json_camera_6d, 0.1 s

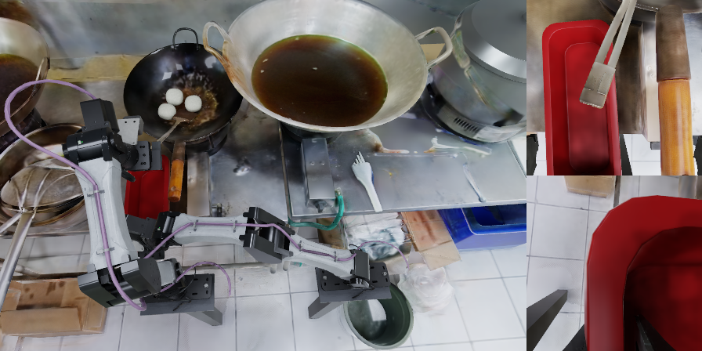R -354 215 946, -50 35 79, -14 -93 33, 20. L -312 -40 800, -1 4 100, 100 -7 2, 90. Camera 991, 0 -49 -87
{"right": {"position": [-0.354, 0.215, 0.946], "rotation": [-0.854, -0.054, -0.517, -0.139, -0.934, 0.328], "gripper": 0.020}, "left": {"position": [-0.312, -0.040, 0.800], "rotation": [-0.071, -0.997, 0.041, 0.997, -0.070, 0.016], "gripper": 0.090}}

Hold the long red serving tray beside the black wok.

{"right": {"position": [-0.361, 0.191, 0.887], "rotation": [-0.833, -0.055, -0.550, -0.121, -0.953, 0.279], "gripper": 0.000}, "left": {"position": [-0.312, -0.040, 0.800], "rotation": [-0.071, -0.997, 0.041, 0.997, -0.071, 0.016], "gripper": 0.090}}
